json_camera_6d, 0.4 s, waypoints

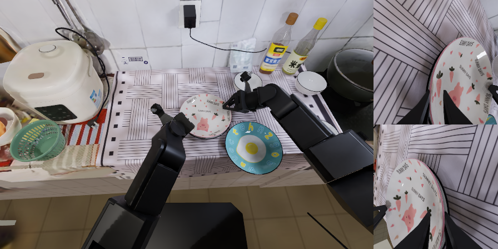R 155 -68 639, -67 15 72, 74 5 68, 18. L -10 -2 601, 25 -23 94, 69 -64 -34, 17. Base. Camera 572, -1 -49 -87
{"right": {"position": [0.155, -0.068, 0.639], "rotation": [-0.059, -0.988, 0.143, 0.736, 0.054, 0.675], "gripper": 0.018}, "left": {"position": [-0.010, -0.002, 0.601], "rotation": [-0.682, -0.731, 0.005, 0.687, -0.643, -0.339], "gripper": 0.017}, "base": [0.000, 0.000, 0.000]}

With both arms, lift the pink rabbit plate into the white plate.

{"right": {"position": [0.163, -0.077, 0.617], "rotation": [-0.054, -0.988, 0.148, 0.734, 0.061, 0.676], "gripper": 0.039}, "left": {"position": [-0.019, -0.010, 0.567], "rotation": [-0.671, -0.741, 0.012, 0.689, -0.630, -0.359], "gripper": 0.040}, "base": [0.000, 0.000, 0.000]}
